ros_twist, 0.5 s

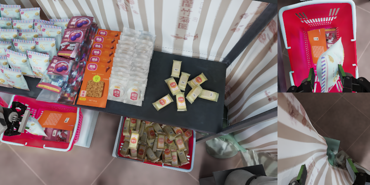R 346 -506 813, 46 1 -89, 4 -100 1, 87. L 408 549 419, 4 -23 -97, -96 27 -10, 56. Camera 154 87 1320, 33 -5 -94, -15 -99 0

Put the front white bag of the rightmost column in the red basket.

right_twist: {linear: {x: 0.000, y: 0.000, z: 0.000}, angular: {x: 0.00, y: 0.00, z: 0.00}}
right_gripper: {position: 0.088}
left_twist: {linear: {x: 0.024, y: -0.010, z: -0.222}, angular: {x: 0.09, y: 0.31, z: -0.01}}
left_gripper: {position: 0.055}
